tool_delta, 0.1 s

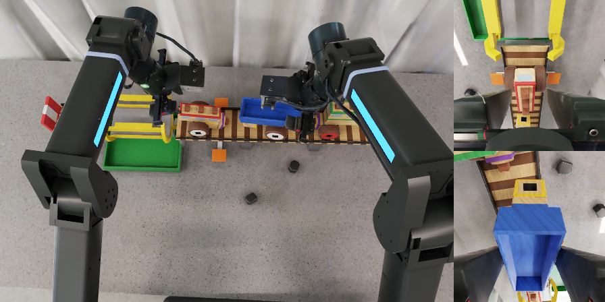R 131 666 318, -30 95 8, -19 2 -98, 52. L -118 672 354, 34 94 1, 2 -2 100, 46. Camera 845, -1 94 33, 100 1 0

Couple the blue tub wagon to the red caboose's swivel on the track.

R500500500500500500460 L499496502502500500501
